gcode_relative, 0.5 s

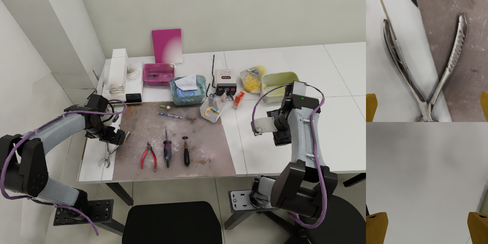R 213 -406 161, 23 -8 -97, 97 5 23, 72. L 279 247 70, 19 -6 -98, -31 -95 0, 93. Camera -184 -47 891, 53 -2 -85, -6 -100 -2

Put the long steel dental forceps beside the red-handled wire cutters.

T1 G91 G1 X0.0 Y0.0 Z0.0 A0.0 B0.0 C0.0 S72.5
T2 G91 G1 X-0.5 Y0.6 Z-51.8 A3.2 B9.9 C0.1 S93.0
